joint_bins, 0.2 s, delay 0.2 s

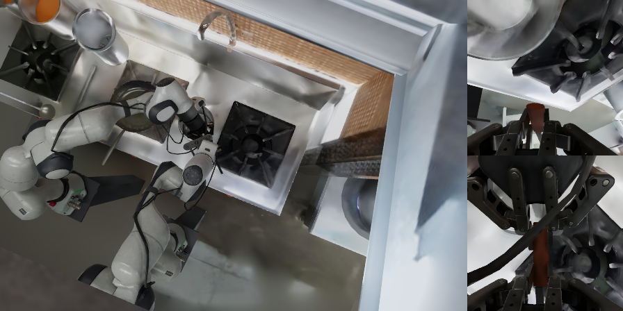R joints 1 -12 -3 -150 7 157 -57, 505 -313 209, 34 5 -94, 72 -66 22, 22. L joints -24 48 -19 -68 -31 117 -65, 538 -280 206, -31 -59 -75, 72 -66 22, 23. Camera 470 -450 1383, 5 3 -100, 44 -90 0

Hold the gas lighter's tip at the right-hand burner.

128 128 128 128 128 128 128 157 128 127 128 127 128 128 127 0
